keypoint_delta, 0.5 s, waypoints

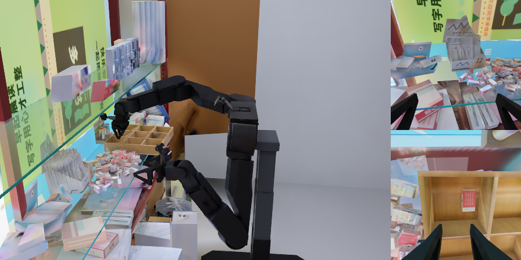R -389 728 1913, -14 98 12, 17 -10 98, 35. L -207 664 1383, -97 9 24, 24 0 97, 99. Base. Camera 806, 0 34 94, 100 0 0

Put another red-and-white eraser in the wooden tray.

R585490332500496467484506478 L500500500500500500500500500 B500500500
